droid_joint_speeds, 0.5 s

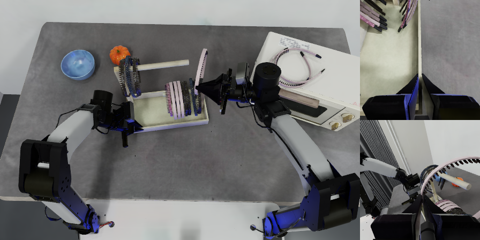R joints 15 92 68 9 -63 4, 366 -47 285, 19 97 -12, 93 -22 -31, 2. L joints -7 104 60 -34 38 71, 332 157 34, 8 -64 -77, -99 -14 1, 5. Camera 4 0 929, 38 1 -93, 1 -100 -1

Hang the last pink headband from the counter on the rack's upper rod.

[0.31, 0.56, 0.64, 0.08, -0.02, 0.55, 1.00, 0.00, 0.00, 0.00, 0.00, 0.00, 0.00, 1.00]
